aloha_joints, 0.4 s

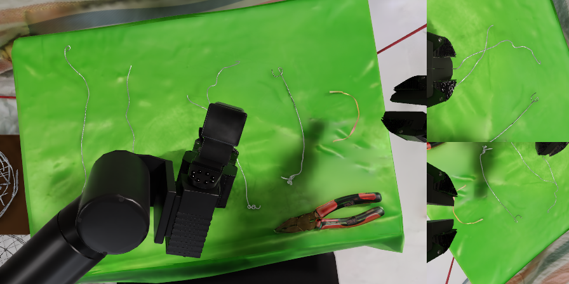R joints -87 -82 102 -117 -53 40 28, 406 -305 142, 23 38 -89, 86 -51 1, 19. L joints -35 22 -55 -102 102 57 73, 382 -19 61, 34 -17 -92, -43 -90 0, 0. Camera 354 -13 773, 6 0 -100, -14 -99 -1
[-0.618, 0.381, -0.968, -1.774, 1.775, 0.996, 1.280, 0.00, -1.520, -1.437, 1.786, -2.047, -0.920, 0.704, 0.495, 0.23]

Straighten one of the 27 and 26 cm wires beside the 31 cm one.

[-0.598, 0.401, -0.959, -1.800, 1.785, 0.952, 1.301, 0.00, -1.522, -1.437, 1.786, -2.047, -0.918, 0.704, 0.497, 0.25]
